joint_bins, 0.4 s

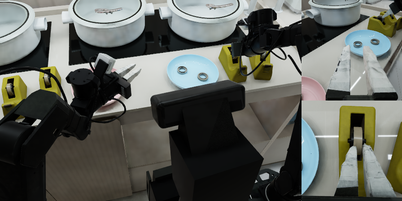R joints -11 113 -74 7 2 -2, 469 -409 86, 67 -8 -73, -12 -99 0, 11. L joints -33 119 -49 -71 -25 -1, 397 -3 172, 55 -84 -1, -84 -55 0, 17. Camera -124 101 658, 61 -18 -77, -28 -96 0

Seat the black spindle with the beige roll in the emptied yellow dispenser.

128 128 133 123 128 128 0 128 128 128 128 128 128 44
